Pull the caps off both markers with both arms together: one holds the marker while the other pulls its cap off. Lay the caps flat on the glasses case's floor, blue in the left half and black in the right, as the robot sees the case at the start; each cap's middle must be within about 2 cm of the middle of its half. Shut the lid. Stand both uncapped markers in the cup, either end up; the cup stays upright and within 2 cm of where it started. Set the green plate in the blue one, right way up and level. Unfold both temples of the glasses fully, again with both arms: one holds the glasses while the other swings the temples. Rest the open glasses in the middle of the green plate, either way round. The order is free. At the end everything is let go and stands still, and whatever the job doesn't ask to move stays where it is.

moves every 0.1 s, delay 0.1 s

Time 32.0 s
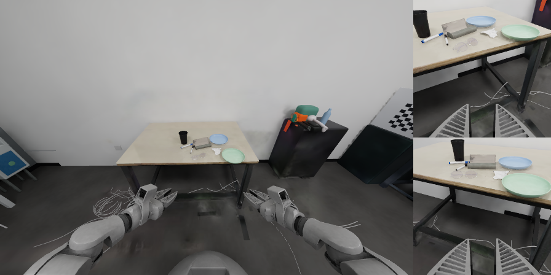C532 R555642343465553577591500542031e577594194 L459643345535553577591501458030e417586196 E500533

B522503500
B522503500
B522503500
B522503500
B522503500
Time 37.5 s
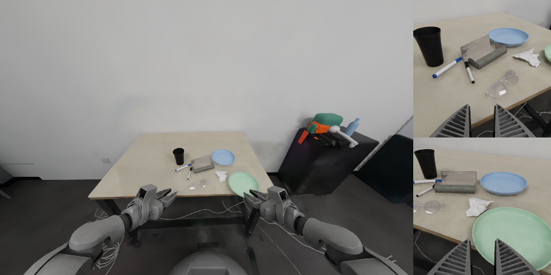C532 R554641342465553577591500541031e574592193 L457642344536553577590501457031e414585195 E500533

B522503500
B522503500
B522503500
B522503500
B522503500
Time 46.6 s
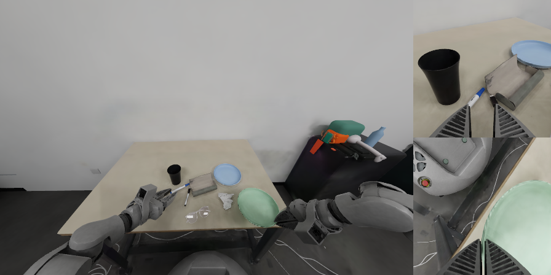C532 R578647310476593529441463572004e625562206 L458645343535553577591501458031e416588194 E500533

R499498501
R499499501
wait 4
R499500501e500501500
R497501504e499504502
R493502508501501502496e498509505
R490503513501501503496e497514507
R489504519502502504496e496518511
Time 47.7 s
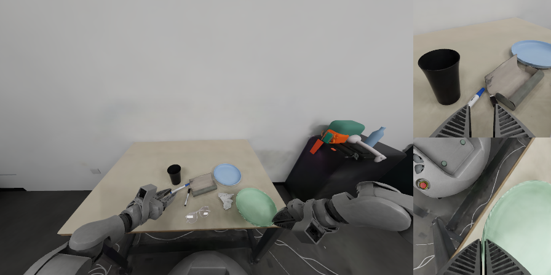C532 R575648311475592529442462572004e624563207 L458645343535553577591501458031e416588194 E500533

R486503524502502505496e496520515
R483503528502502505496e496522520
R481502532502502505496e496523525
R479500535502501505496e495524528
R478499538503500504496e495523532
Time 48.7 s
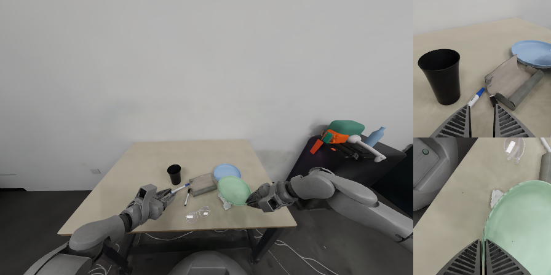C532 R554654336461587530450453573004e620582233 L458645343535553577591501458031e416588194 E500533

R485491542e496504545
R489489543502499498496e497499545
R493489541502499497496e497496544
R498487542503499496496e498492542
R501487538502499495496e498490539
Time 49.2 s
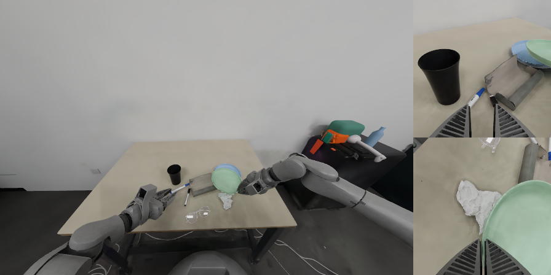C532 R547654352462588529447454571004e618583252 L458645343535553577591501458031e416588194 E500533

R505486537502500495496e499488536
R507486535503500495496e500486532
R509487531502500495496e500486527
R510487528502501495496e500486524
R511487525502501495496e500487520
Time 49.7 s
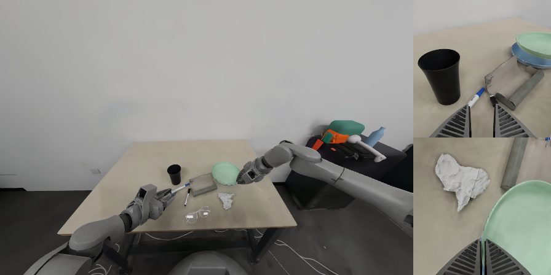C532 R549651365470591529442458570004e618578267 L458645343535553577591501458031e416588194 E500533

R510489520502501496496e500489515
R508491515502501497496e500492511
R505495509e500495507
R503498505e500497504
R502500502
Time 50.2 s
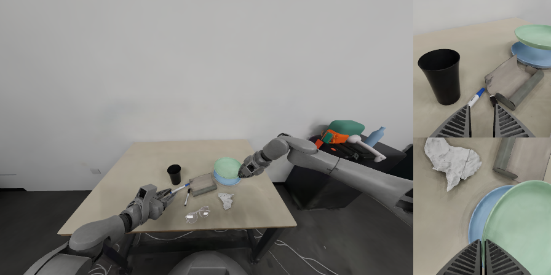C532 R552647372474591532441459570004e618574272 L458645343535553577591501458031e416588194 E500533

hold
hold
hold
hold
hold
R499505500
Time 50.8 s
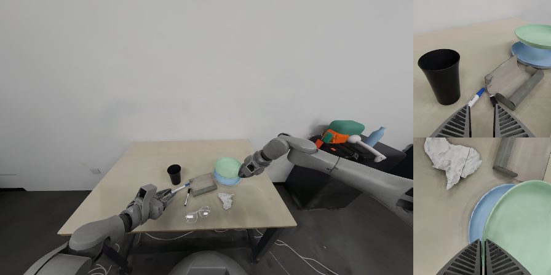C532 R552647372475591532441460570004e618574273 L458645343535553577591501458031e416588194 E500533

R499511501
R499514501
R498515500
R497517498e499499502
R498517498e500499502
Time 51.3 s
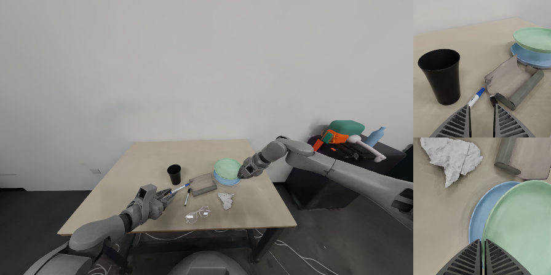C532 R552653373475591532441460570004e617575273 L458645343535553577591501458031e416588194 E500533

R502509505
R501511504
R498512500
R498512498
R499511497
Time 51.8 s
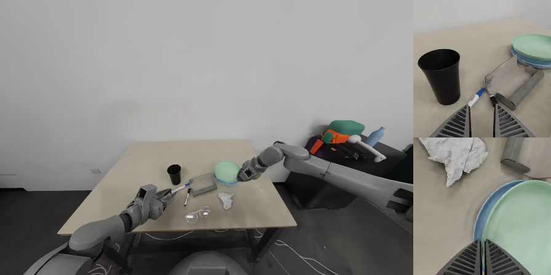C532 R552658374475591532442459570004e617576273 L458645343535553577591501458031e416588194 E500533

R499509497
R499506497
R499504497e501497502
R499503498499499500514e501497502
R500498502500500500509
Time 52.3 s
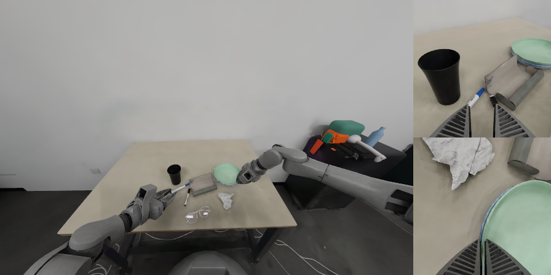C532 R552662373475592531441460570005e616576273 L458645343535553577591501458031e416588194 E500533

R500499500500500500507
hold
hold
hold
R502496498
R503492497
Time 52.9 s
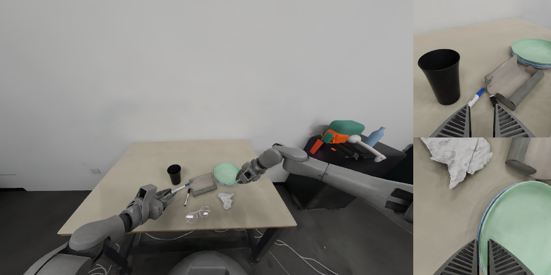C532 R552661373475592531441460570012e617576273 L458645343535553577591501458031e416588194 E500533

R504488497
R504487497
R503486498500500500519
R502485499500500500520
R502483501501500500511
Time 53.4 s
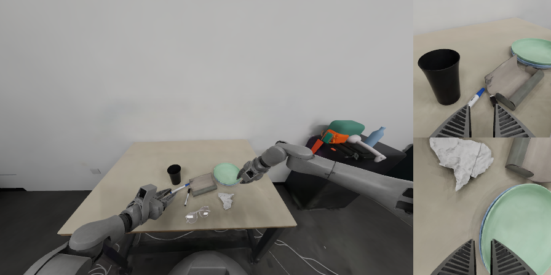C532 R553656370475592531441460570025e619573272 L458645343535553577591501458031e416588194 E500533

R502481502
R502482502
R501483502
R501489502e504491503
R500494503e503493503
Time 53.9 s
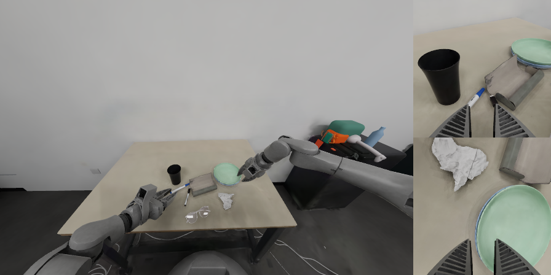C532 R553649370475592531441460570030e621570272 L458645343535553577591501458031e416588194 E500533

R501497503
R500498502
hold
hold
hold
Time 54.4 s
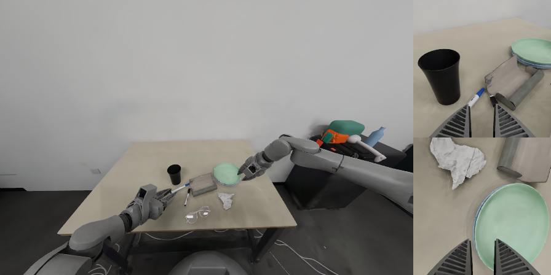C532 R554648371475591532441460570030e621569272 L458645343535553577591501458031e416588194 E500533

hold
L502506501500498500500e503502500
L506520503500493500500e514507498
L513533503500487500500e528512496
L521536500500483500500e537514495
L527530497500483499500e540512495
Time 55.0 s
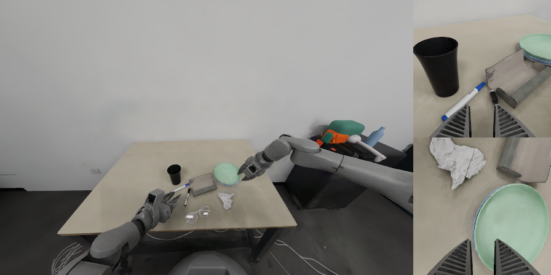C532 R554648371475591532441460570030e621569272 L462654344525553581595502469031e422591193 E500533

L528520496500486499500e536509497
L519510497500491500500e525505498
L507503499500496500500e511502499
hold
hold
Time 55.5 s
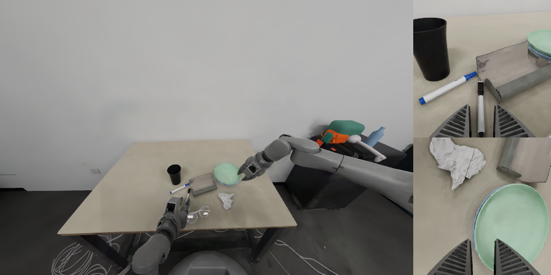C532 R554648371475591532441460570030e621569272 L472661342512553584599501486031e435595192 E500533

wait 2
L500503500500500500496
L499506501
L499506501
L499504502
L499503502501499500495
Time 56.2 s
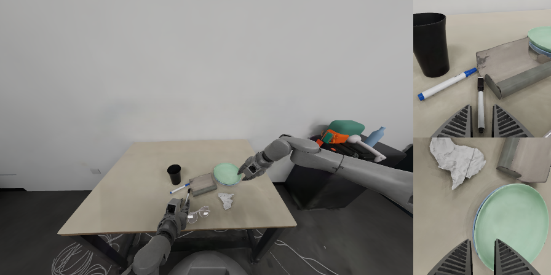C532 R554648371475591532441460570030e621569272 L472663342511553584599501486027e435595192 E500533

L499503503501499500495
L500503502
L500502502
L500502502
L500502502
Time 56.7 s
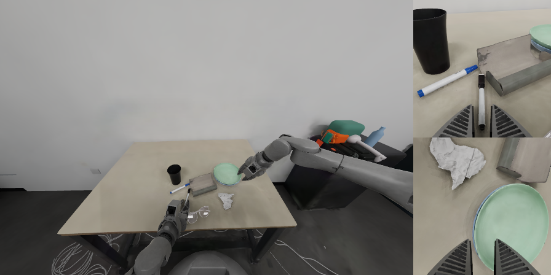C532 R554648371475591532441460570030e621569272 L472666342511553584599501487022e436595192 E500533

L500502502
L500501503
L499501503
L499501502
L500501502
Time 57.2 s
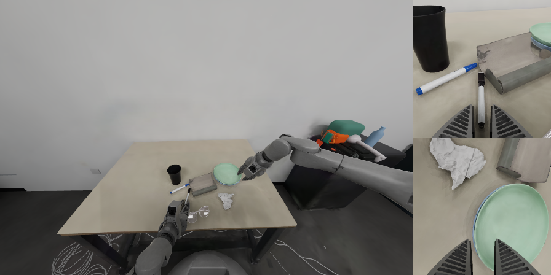C532 R554648371475591532441460570030e621569272 L472667342511553584599501487022e436595193 E500533

L500501502500500500495
L499501502500500500495
L499501502
L499502502
L499502502
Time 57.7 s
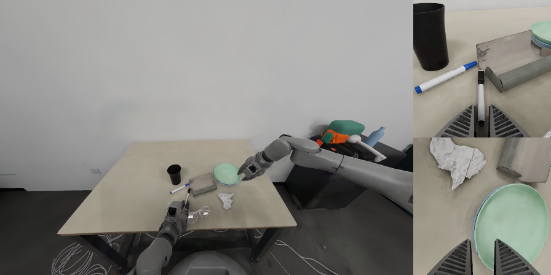C532 R554648371475591532441460570030e621569272 L472668342511553584599501486017e436596193 E500533

L499501502
L499500502
L499500502
L499500502
L499500502500499500483
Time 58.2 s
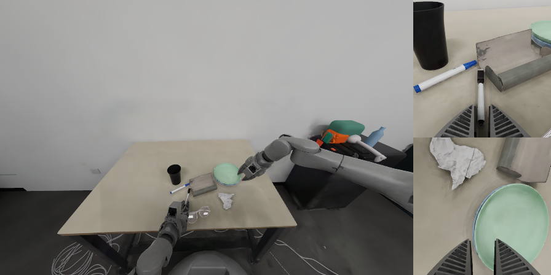C532 R554648371475591532441460570030e621569272 L472669342511553584599501486017e436596193 E500533

L499500501500499500483
L500500501500500500493
L500500501500500500493
L500500500500500500493
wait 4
L500494500
L500488500
L500486499
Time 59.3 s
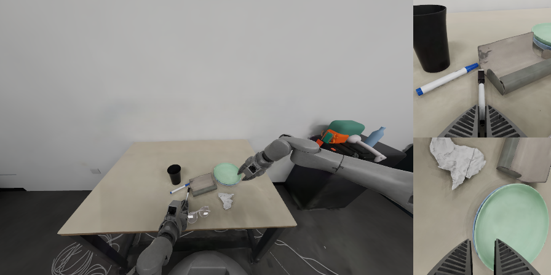C532 R554648371475591532441460570030e621569272 L471667343510553584599501487007e436596193 E500533

L501487498
L501490498
L501489499
L501487499
L501486499
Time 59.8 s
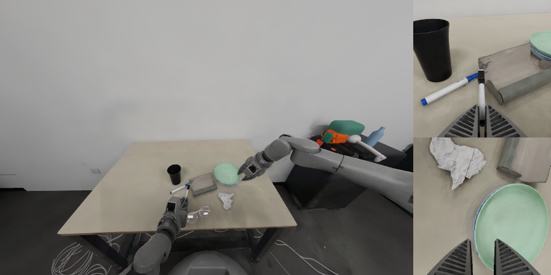C532 R554648371475591532441460570030e621569272 L471660343510553584599501487007e436595192 E500533

L500487498
L500490498
L501495498
hold
hold
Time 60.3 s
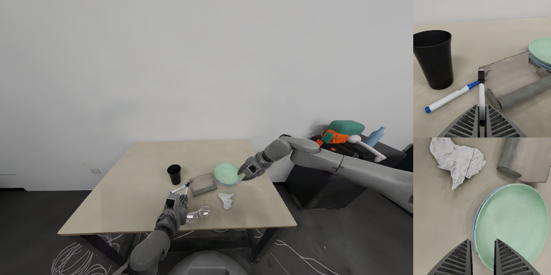C532 R554648371475591532441460570030e621569272 L471655343510552585599501488007e436595192 E500533

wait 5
L507500502501503499493e496501503
L524500507502509498493e486504511
L545497512504517496493e474508523
L560495513506526495493e462510535
L564496508506532496493e453507545
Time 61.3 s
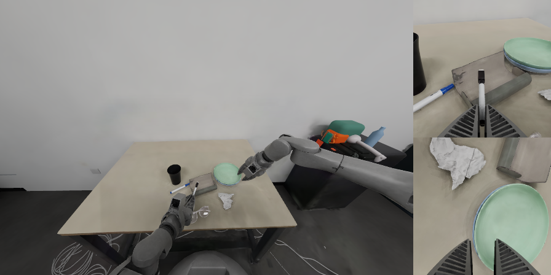C532 R554648371475591532441460570030e621569272 L486656344528550582595497469007e428596198 E500533

L555498502506534497493e447502555
L539500497505535499493e443493562
L517501494504535502493e444483566
L493498496503532504493e447473566
L472494501502528506493e452464562
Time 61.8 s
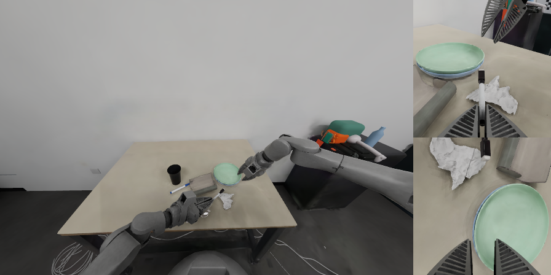C532 R554648371475591532441460570030e621569272 L508657340573544552560495420007e404593224 E500533

L457488507502524507493e460458555
L450482511502519507493e468457545
L451479514502514507493e476459534
L460479513502510505493e483467525
L474484511502505503493e490479514
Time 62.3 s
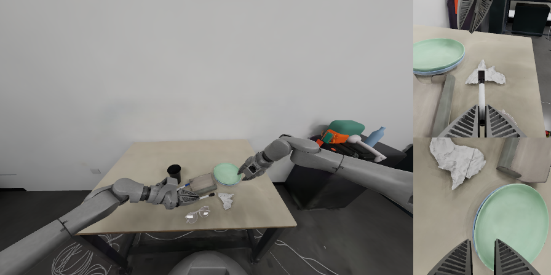C532 R554648371475591532441460570030e621569272 L489652340582552523527499404007e387575247 E500533

L489491507e496491506
L498495504
L500495504
L500495504
L500495504
L500496504
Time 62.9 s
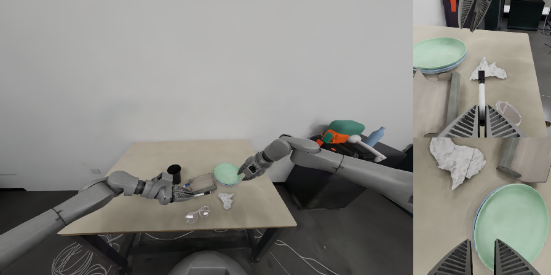C532 R554648371475591532441460570030e621569272 L484649341581554521524500403007e384570250 E500533

L500497502
L500498501
hold
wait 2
R493499500499501502500e498501503
R476496499496503506500e495501510
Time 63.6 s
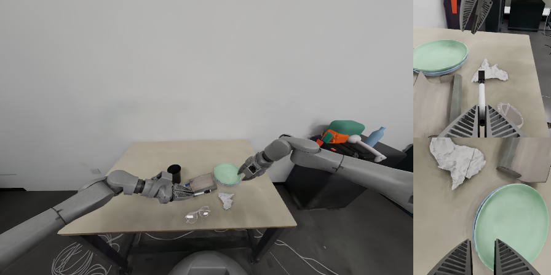C532 R553648371474591531441460570030e621569273 L484648342582554521525501403007e384570250 E500533

R454492499493505511500e490500519
R437485500491507514500e485498528
R428480497489509514500e481495535
R426479491486509512500e478489540
R431480484484508508500e476483543
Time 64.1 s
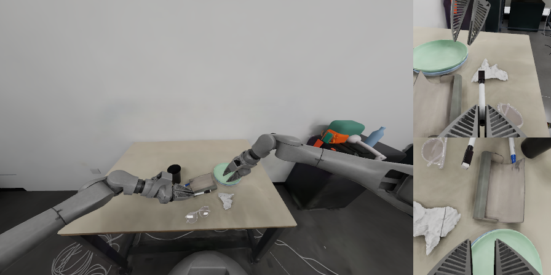C532 R526646365459589518459464584030e615567284 L484648342582554521525501403007e384570250 E500533

R443481480484507503500e475477542
R458485477484507499500e476473539
R475490476486507495500e478471533
R488493480489506493500e481472527
R496495484492504493500e485476520
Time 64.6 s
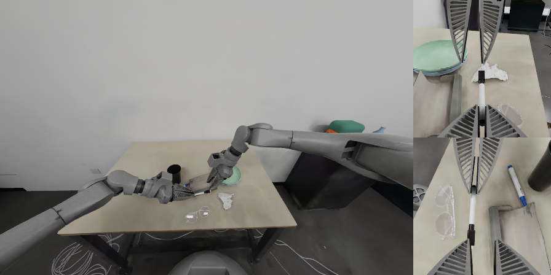C532 R505642349459591495472493596030e605557301 L484648342582554521525501403007e384570250 E500533

R500496493496502495500e490484512
R500497499e495493506
hold
hold
hold
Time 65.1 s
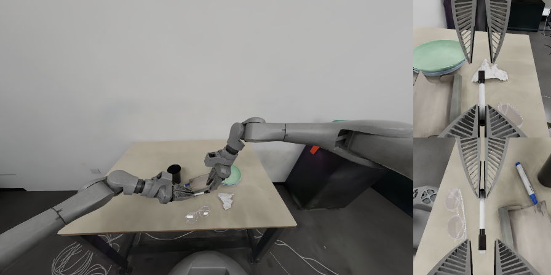C532 R505641346464593491474500597030e601551306 L484648342582554521525501403007e384570250 E500533

hold
R498504499
R496508499
R496511498
R496513496
R497513497
R498514498
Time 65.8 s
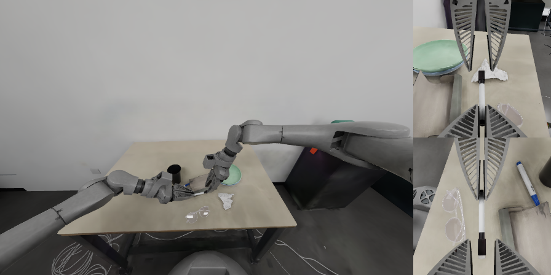C532 R503644346464593491475500597030e600553306 L484648342582554521525501403007e384570250 E500533

R499513498
R499511498
R499508499
R500507499
R500505499
